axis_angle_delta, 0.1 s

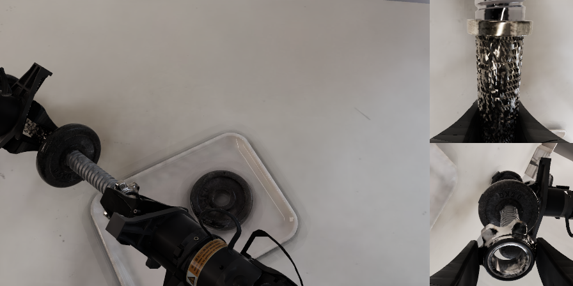R 285 112 118, 53 79 -30, -25 48 84, 46. L 396 262 63, 16 -42 -90, 82 -45 35, 23. Camera 92 -18 647, 48 5 -88, 11 -99 0

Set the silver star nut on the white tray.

right position: 0.1 -0.1 0.5; rotation: 0.84 -0.42 -0.36 1.5; gripper: 3.4
left gripper: 0.0
